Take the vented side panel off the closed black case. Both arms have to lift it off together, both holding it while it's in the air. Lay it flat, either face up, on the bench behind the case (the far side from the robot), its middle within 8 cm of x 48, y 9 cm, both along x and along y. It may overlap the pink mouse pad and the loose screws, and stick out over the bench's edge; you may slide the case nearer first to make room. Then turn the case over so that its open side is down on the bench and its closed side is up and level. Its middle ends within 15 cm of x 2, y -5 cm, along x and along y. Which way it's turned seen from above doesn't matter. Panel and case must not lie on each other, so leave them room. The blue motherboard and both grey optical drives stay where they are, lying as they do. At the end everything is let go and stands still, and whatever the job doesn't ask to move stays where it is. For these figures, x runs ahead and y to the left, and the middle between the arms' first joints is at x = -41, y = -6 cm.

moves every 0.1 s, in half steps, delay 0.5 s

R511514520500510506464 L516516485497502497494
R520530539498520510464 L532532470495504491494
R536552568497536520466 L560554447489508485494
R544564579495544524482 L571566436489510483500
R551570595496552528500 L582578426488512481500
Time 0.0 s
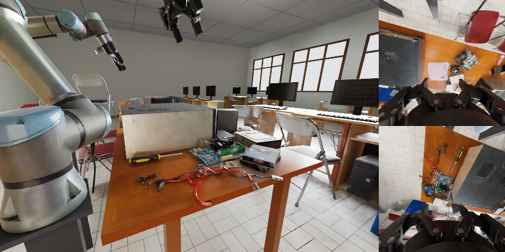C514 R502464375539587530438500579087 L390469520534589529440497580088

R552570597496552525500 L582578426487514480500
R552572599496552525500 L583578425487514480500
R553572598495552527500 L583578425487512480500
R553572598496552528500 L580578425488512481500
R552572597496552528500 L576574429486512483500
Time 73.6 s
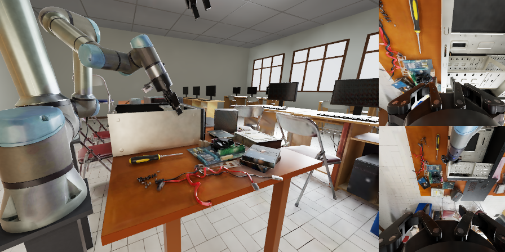C514 R515430416538591519460497592082 L489524423544588517462500593042

L501504501500500500460
L501504501500500500460
L500504503501500501476
L501502501501500501485
L501504501501500501485
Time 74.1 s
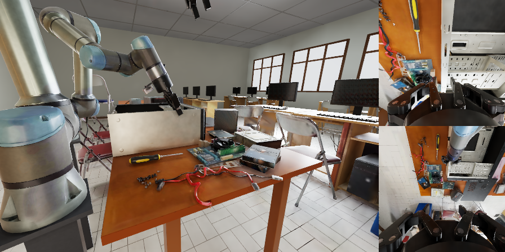C514 R515430416538591519460497592082 L489525423544588517462500593042

L501504501500500500485
L500502500
L499502501
hold
hold
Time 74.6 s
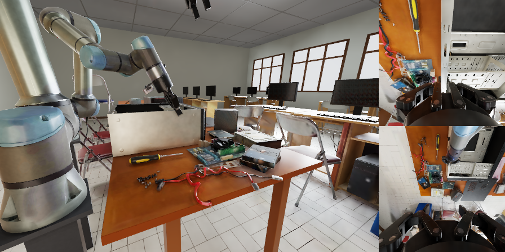C514 R515430416538591519460497592082 L489525423544588518462500593016

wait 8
L500498500
L500492500497500500490
L500486500
L501478499494500497490
L503472497493500496490
L504468496493500496490
L503474497494500497490
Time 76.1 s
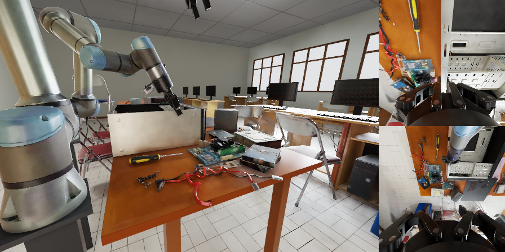C514 R515430416538591519460497592082 L489525423544588517462500593016

L503478497494500497490
L504484499
L504488499
L503494500
L503494500
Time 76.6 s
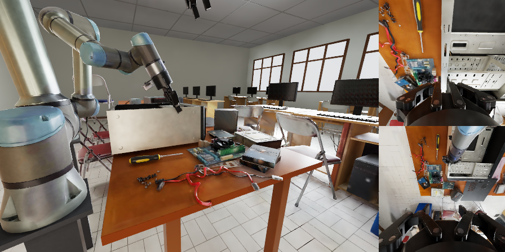C514 R515430416538591519460497592082 L489522423544588514463504593016

L503494500
L503494500
L503494500
L503494500
L503496500
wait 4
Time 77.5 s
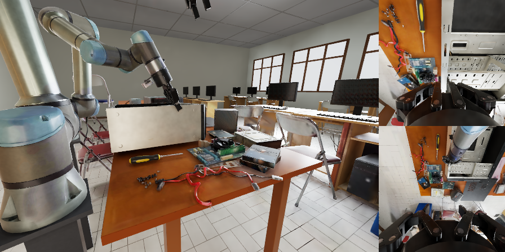C514 R515430416538591519460497592082 L489520422545588512463507593016

L500492500
L501486499496500498490
L500474497493500498490
L500468494490500495490
L499454493487500495490
L500448492486500494490
L500442492483500494490
L500440489483500494490
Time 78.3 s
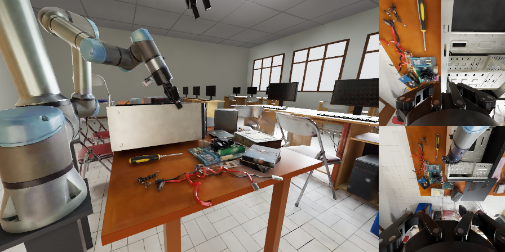C514 R515430416538591519460497592082 L490518422546588511463508592016

L502436490482498492490
L500436489482500492490
L500440489482500492490
L500440489482500492490
L503442489482500492490
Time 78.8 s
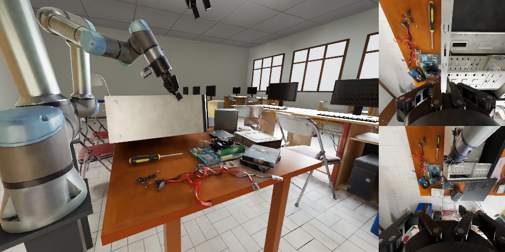C514 R515430416538591519460497592082 L490507421550587502463519591016

L502444490482500492490
L503446489480500494490
L500446489480500494490
L500446489482500492490
L500448489482500492490
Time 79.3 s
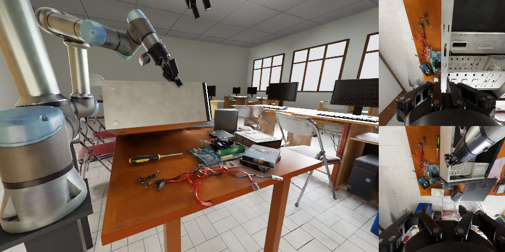C514 R515430416538591519460497592082 L490493418555583490465534587016

L502450487482500492490
L503452489482500492490
L500454489482500492490
L502456490482500492490
L500458489482500492490
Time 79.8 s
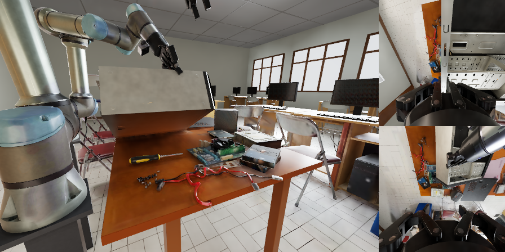C514 R515430416538591519460497592082 L491481416559577478467548581016

L502460487482500492490
L500460489482500492490
L500464489480500494490
L500468489482500492490
L500470489482500492490
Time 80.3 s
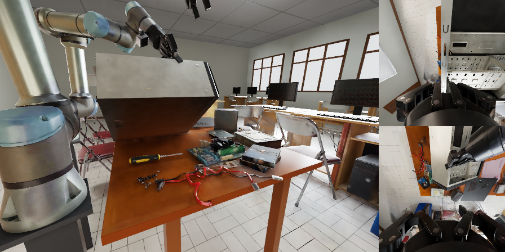C514 R515430416538591519460497592082 L491471414564570468470561573016

L499474490482500492490
L499474490482500492490
L499482490485502495490
L500484492487502495490
L502490493487500495490
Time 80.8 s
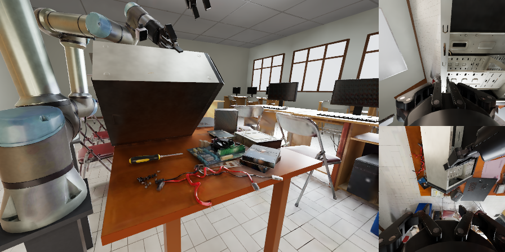C514 R515430416538591519460497592082 L492463411568561459473572564015

L502488493487500495490
L500492494492500497490
L500494494493500498490
L500494494494500497490
L500496494494500497490
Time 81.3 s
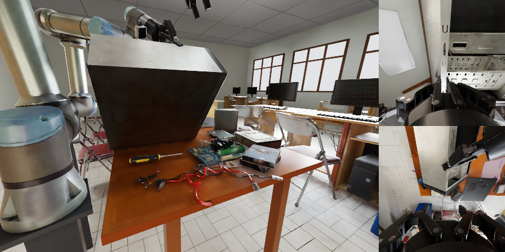C514 R515430416538591519460497592082 L492458409570552452477581555015

L499500496
hold
hold
hold
L496500504497502500490
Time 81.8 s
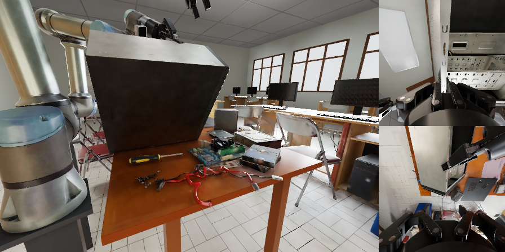C514 R515430416538591519460497592082 L492456409572547449479584550015

L494500511
L491498522494500500490
L488498528493500498490
L489500527494498497490
L489502527494500497490
L488502528494500497490
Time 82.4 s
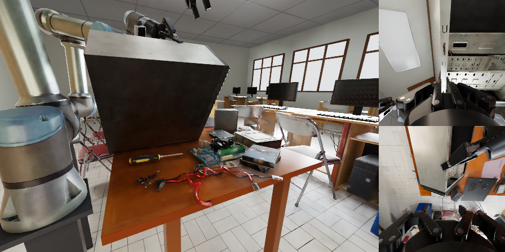C514 R515430416538591519460497592082 L492456409572546448480585548015

L486504532493500498490
L489504527
L489506527494498500490
L489506529494500500490
L488506534492500500490
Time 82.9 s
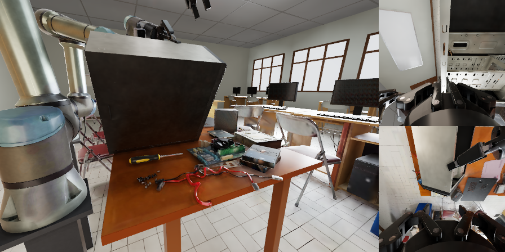C514 R515430416538591519460497592082 L490455414573542446483588544015

L486508532493500498490
L491508525
L491510525494500500490
L491510525
L488510531493500501490
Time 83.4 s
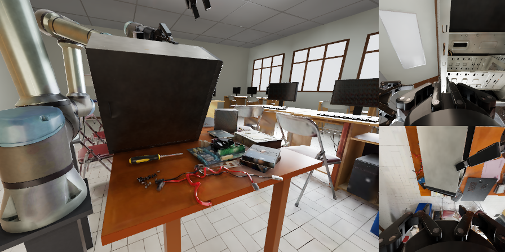C514 R515430416538591519460497592082 L487454420574537444485591539015

L489510529494498500490
L492510524
L491510522494500500490
L491512525494500500490
L488512531493500498490
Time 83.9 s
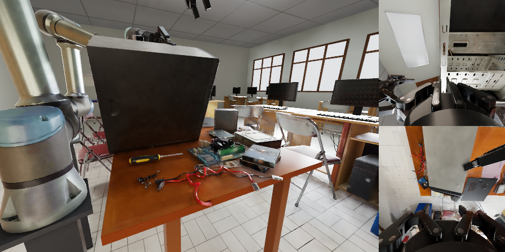C514 R515430416538591519460497592082 L484454426575532442487593534015

L488512531494500500490
L491512522
L491512522493500501490
L492514524493500501490
L488514531492500500490
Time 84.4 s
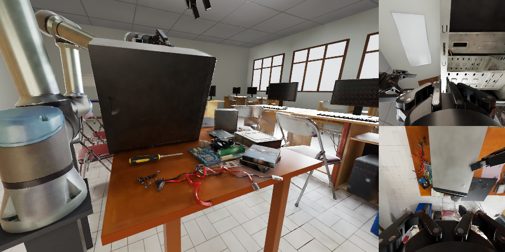C514 R515430416538591519460497592082 L482454432576527441489595530015

L489514529494500500490
L492514524
L492514521494500500490
L491516525493500501490
L489516529492500500490
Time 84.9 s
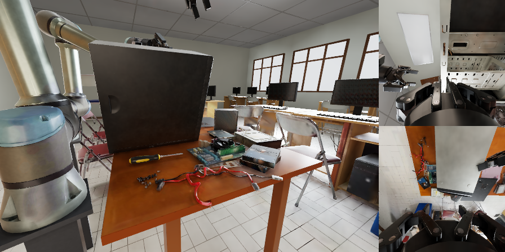C514 R515430416538591519460497592082 L479454438576523439491596525015

L489516529493500501490
L492516521
L491516522496500501490
L492516524494500500490
L489518529492500500490
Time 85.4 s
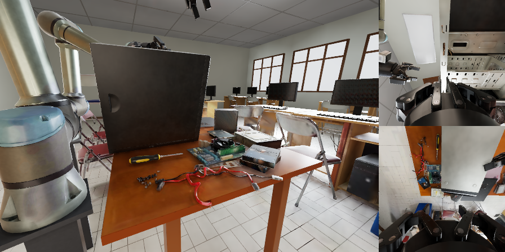C514 R515430416538591519460497592082 L476455444577518438493598520015

L489518529492500500490
L492518521493500501490
L492518521
L491518522493500501490
L489520529493500501490
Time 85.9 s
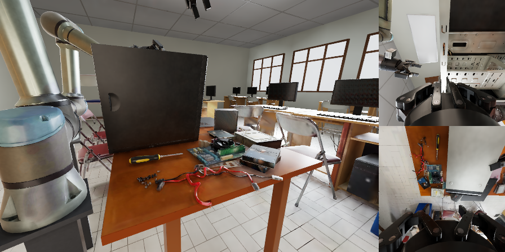C514 R515430416538591519460497592082 L474456449577513438496599516015

L489520527492500500490
L495518515
L495516515496500501490
L495516515496500501490
L494518520494502503490
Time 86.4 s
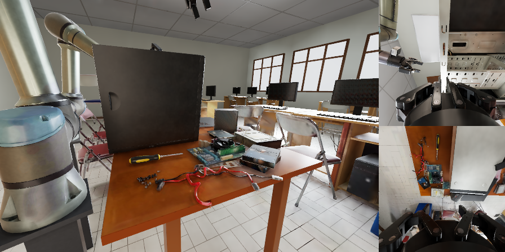C514 R515430416538591519460497592082 L471457455577508437498599511015

L494518517494500503490
L497518514
L495516513496500501490
L498516513
L498516513496500501490
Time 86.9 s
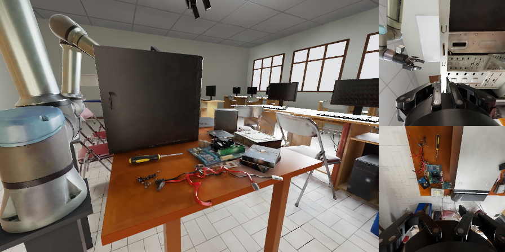C514 R515430416538591519460497592082 L469459460578504437500600507015

L498516510
L498516510494500503490
L500516508
L501514507
L500514506
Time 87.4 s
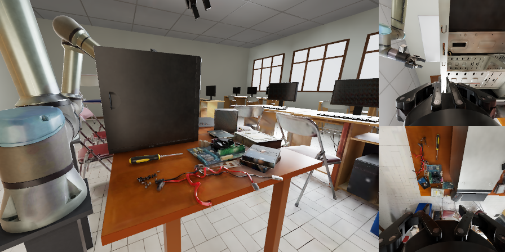C514 R515430416538591519460497592082 L468460463577502437501600504015

L500514506
L500514506497500503490
L501514504
L501514504
L501514504
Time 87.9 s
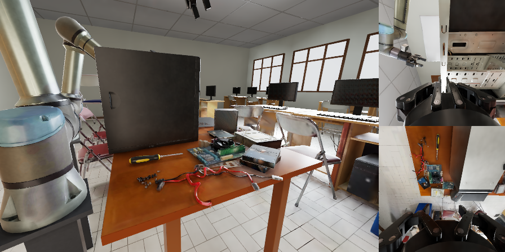C514 R515430416538591519460497592082 L467461465578500437502600502015

L501514504
L501514504497500503490
L501512504
L501512504
L501512504
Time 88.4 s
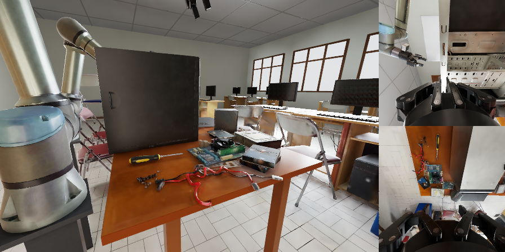C514 R515430416538591519460497592082 L466461466578499437502600501015

L501514504
L501514504497502503490
L501512504
L503512503
L503512503
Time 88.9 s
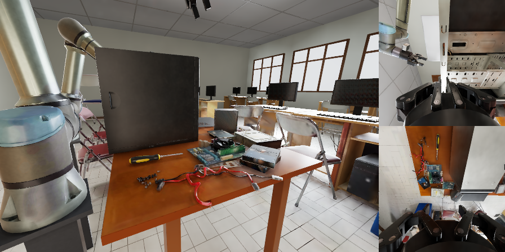C514 R515430416538591519460497592082 L466462467578498437503600500015

L503512503
L503512503
L503512503
L504512502
L504512502
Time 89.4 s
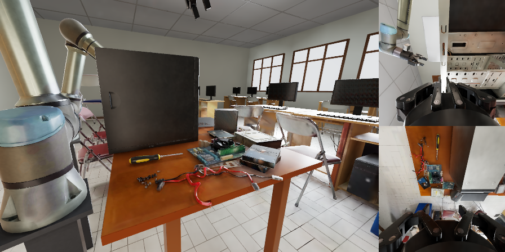C514 R515430416538591519460497592082 L466462468577497436503600499015

L504512502
L504508502498498504525
L504506502498498504525
L503506503498498504525
L500504500500500503515
R478514509510496507500 L481506518
R456530517518492516500 L459506535
R421552527530486529500 L455508542492500515460
R404564532536484535500 L463506534485502528460
R390572537543482540500 L485508522477502546461
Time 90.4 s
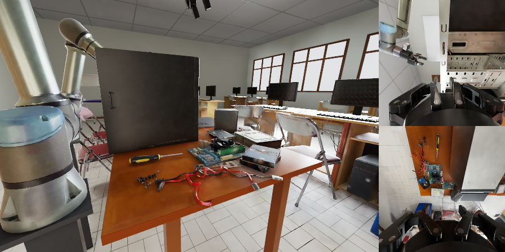C514 R515430416538591519460497592082 L466462468578498437502600499039

R391572539543480540500 L497508514474504554477
R408566537536484532500 L504508507471504560494
R424562536528486524500 L505506509471504560500
R448542527518492516500 L505506509471502560500
R464528517514494512500 L504506507471502560500
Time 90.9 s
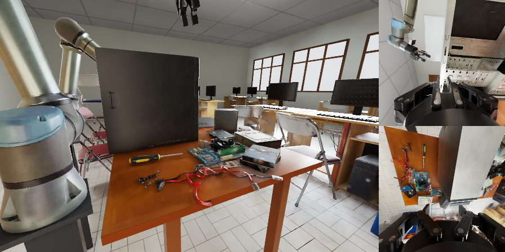C514 R500440421518590539456472585082 L459463474577503436491599494014

R480524516507498507500 L503508509471502560500
R482532522 L503506509473504559500
R486536529 L503506509473504559500
R488536528 L503506506471504560500
R491534525 L501506507471502560500
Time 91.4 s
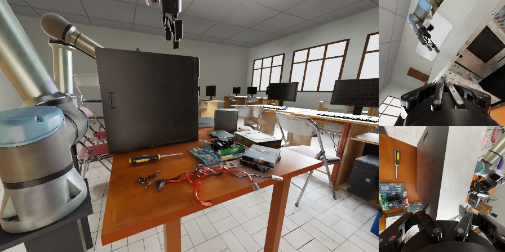C514 R482453429494580560456443570082 L459464476569522431448581474000

R491532522 L501506507471502560500
R494520514 L503508506474502554500
R497508506 L503508503476504550500
L509514489482502536500
L514518476488502525500
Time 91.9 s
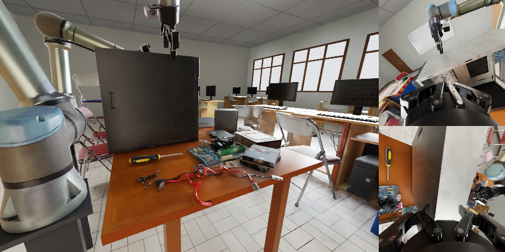C514 R479460434492578562457441568082 L460464478553535423418542462000

L517524462495500513500
L517526457498500507500
L516526458
L513520464
L512518469
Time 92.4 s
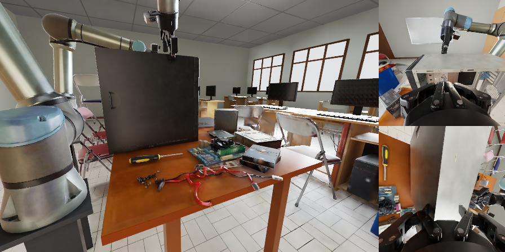C514 R478463437491578562457441568082 L461465478538537416409502459000

L511520471
L506516480
L502512490
L500508500
L500508500
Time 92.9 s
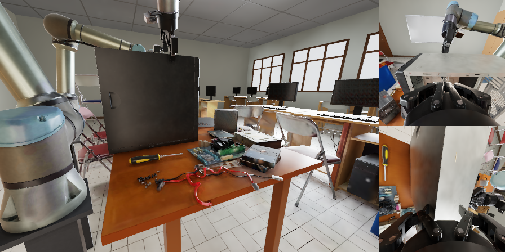C514 R478463437491578562457441568082 L465469469537537415409499459000

L500508500
L500508500
L500508500
L500508500
L500508500
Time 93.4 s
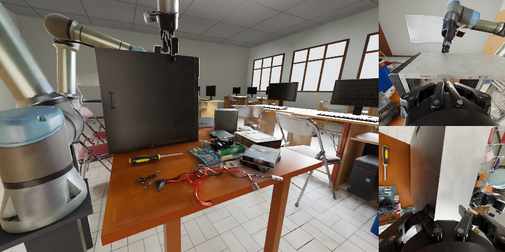C514 R478463437491578562457441568082 L466470466537537415409499459000

L499506499
hold
hold
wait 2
R497500503 L499498499500502497500
R496502504 L497494500500504494500
